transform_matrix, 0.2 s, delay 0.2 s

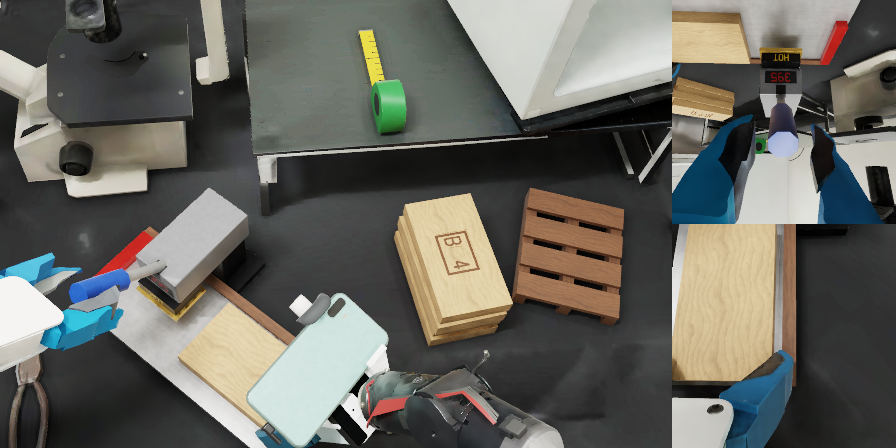R 275 -39 42, 41 38 -83, 69 -73 1, 97. L 376 166 205, 54 -52 -66, 69 72 1, 40. Camera 3 5 918, 50 -12 -85, -15 -99 6
right matrix: 0.597 0.688 0.413 0.275 0.570 -0.726 0.385 -0.039 0.564 0.006 -0.825 0.042; gripper: 0.097
left matrix: -0.473 0.695 0.542 0.376 0.463 0.719 -0.518 0.166 -0.749 0.006 -0.662 0.205; gripper: 0.040

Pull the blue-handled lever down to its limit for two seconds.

right matrix: 0.603 0.672 0.430 0.294 0.545 -0.740 0.393 -0.043 0.583 -0.002 -0.813 0.042; gripper: 0.075
left matrix: -0.474 0.694 0.542 0.376 0.462 0.720 -0.517 0.166 -0.749 0.006 -0.662 0.206; gripper: 0.042
